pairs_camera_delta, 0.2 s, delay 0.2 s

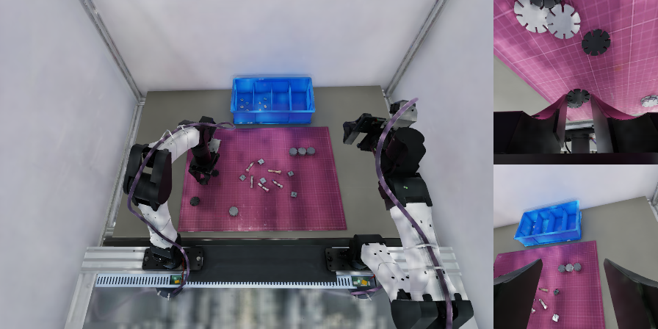R 327 -109 767, -5 -78 63, 97 10 21, 84. L -163 53 1019, 3 52 85, 95 24 -18, 30. Camera 957, -4 -48 -88

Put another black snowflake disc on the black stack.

R: position x=+0 y=+0 z=+0 | L: position x=+1 y=-9 z=-9 rotation rx=+2.2 ry=+0.1 rz=-2.0 grip=-6
